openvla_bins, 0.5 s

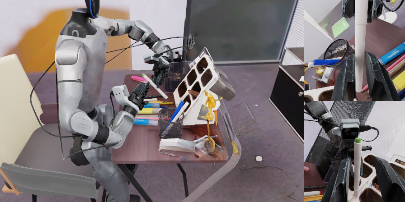R -27 -58 935, 41 -80 43, 68 -4 -73, 31. L 16 -57 984, -27 79 -55, -75 19 64, 10. Camera 654, -1 -82 -57

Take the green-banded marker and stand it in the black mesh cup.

136 113 137 129 127 128 0 128 128 128 128 128 128 0
